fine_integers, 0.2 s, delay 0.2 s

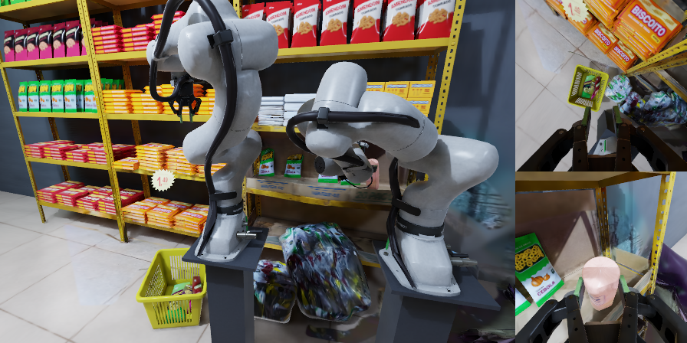R 441 -246 722, 70 -69 -17, -71 -70 -5, 55. L 241 569 944, 25 17 -95, 62 -79 3, 38. Camera -731 19 1032, 93 22 -29, 23 -97 -1
44058,-24581,72213,19231,-8501,16623,5480,24086,56880,94428,-28662,-9933,-4557,3831

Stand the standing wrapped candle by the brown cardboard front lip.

46417,-28766,69378,20666,-9025,15124,4444,24081,56896,94451,-28661,-9940,-4561,3804
